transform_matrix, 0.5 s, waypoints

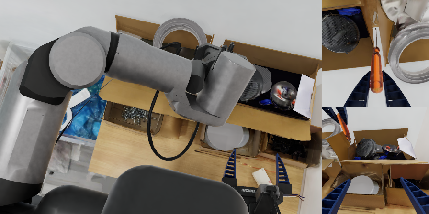R 243 -217 145, 96 13 -26, 12 -99 -5, 102. L 455 -72 241, 55 0 -84, 8 100 5, 23. Camera 120 -5 1146, 19 4 -98, 23 -97 0
right matrix: 0.261 0.122 0.958 0.243 -0.013 -0.991 0.130 -0.217 0.965 -0.046 -0.257 0.145; gripper: 0.102
left matrix: -0.834 0.076 0.547 0.455 0.092 0.996 0.001 -0.072 -0.545 0.051 -0.837 0.241; gripper: 0.023

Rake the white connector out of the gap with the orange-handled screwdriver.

left matrix: -0.833 0.077 0.548 0.457 0.094 0.996 0.003 -0.071 -0.545 0.054 -0.836 0.235; gripper: 0.000
